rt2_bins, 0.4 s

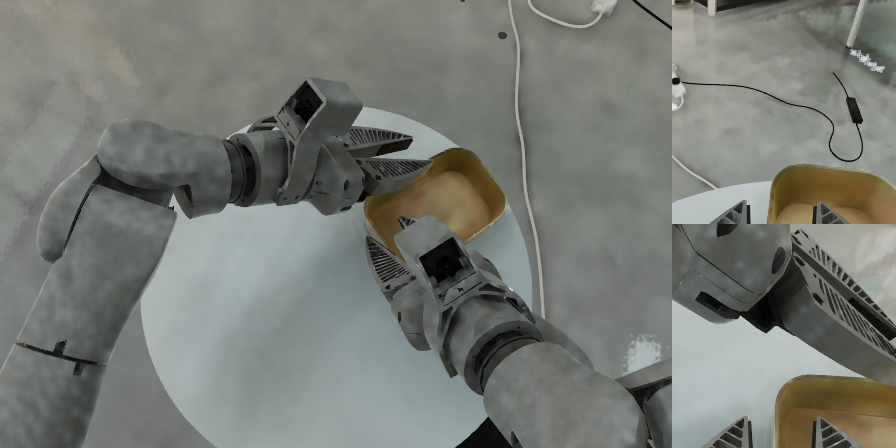R 539 132 102, 65 29 -70, 53 -84 14, 34. L 644 107 102, 36 -74 -56, -84 -53 15, 34. Camera 328 185 705, 35 2 -94, 2 -100 -1

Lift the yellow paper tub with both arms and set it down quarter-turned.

1 128 128 128 128 128 128 182 128 128 128 128 128 128 181
